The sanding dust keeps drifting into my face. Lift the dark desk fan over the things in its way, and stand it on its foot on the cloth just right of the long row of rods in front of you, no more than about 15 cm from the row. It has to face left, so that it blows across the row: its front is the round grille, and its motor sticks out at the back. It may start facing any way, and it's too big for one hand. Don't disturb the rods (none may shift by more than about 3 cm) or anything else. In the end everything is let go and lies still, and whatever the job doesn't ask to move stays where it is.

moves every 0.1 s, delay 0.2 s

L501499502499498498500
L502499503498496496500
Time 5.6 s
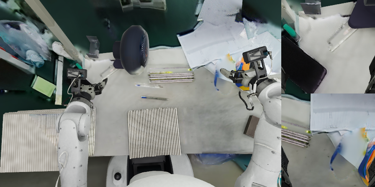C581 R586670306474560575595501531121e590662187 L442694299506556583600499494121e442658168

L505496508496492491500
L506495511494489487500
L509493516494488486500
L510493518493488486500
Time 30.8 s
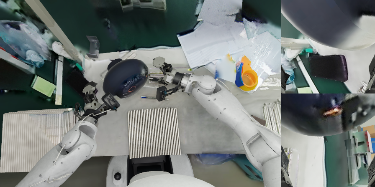C581 R504700310410520538500411546120e597649225 L455695283517549586550571450120e395633172

R496500505503497498500 L505508496505500504500
R496500504504497498500 L505508497506500505500
R496500504504497498500 L505510496505500505500
R495500503504496498500 L504509497505500504500
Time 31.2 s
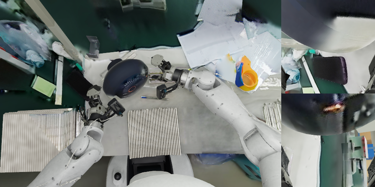C581 R504700312409521536495409541120e594647229 L457697281514542590545578457120e399637171

R496500503503497498500 L503506497504500503500
R497499503503498498500 L504506497503500503500
R497500502503497499500 L504506498504500504500
R497500501 L503505498503500503500
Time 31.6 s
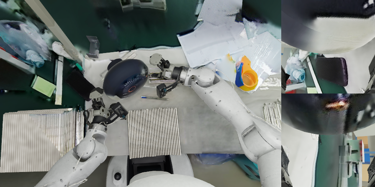C581 R503701313408523533490407536120e592646231 L458699281511536593541583463120e401639170

R497500501 L501503499
R497499500
R498499500
hold
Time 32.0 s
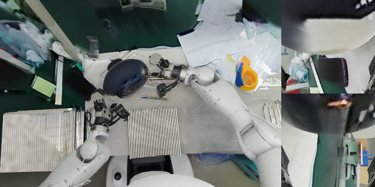C581 R503701314408523531489407534120e591646232 L458700280511534594539585465120e403641171

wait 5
R490499501 L498500509502501502500
R480498503501501501500 L496500518505501504500
R473496503502501502500 L496499524508501505500
R473497502502500502500 L498499523508501505500
R483498501 L498499514505501504500
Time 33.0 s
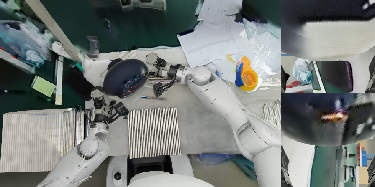C581 R496700315408521533491406533120e587646233 L457700286510528595534589470120e404642173

R485499499501500501500 L501499513503501503500
R485499499 L504499513503501503500
R484499498501500501500 L505498514504501502500
R489499499 L503499509503500501500
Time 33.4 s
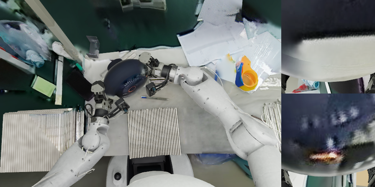C581 R489699315407519533492405531120e583647234 L457700292510523597529592475120e407645176

R492500498 L504499507
R492499496 L506499505
R492498494 L507498505
R492498493 L507497504
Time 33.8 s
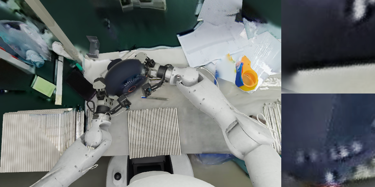C581 R486699315408519534492405531120e581647234 L458700295509521597528593477120e409647179

R491497492 L508495505
R489497491 L510495505
R487496490 L511495505
R487496490 L510495504
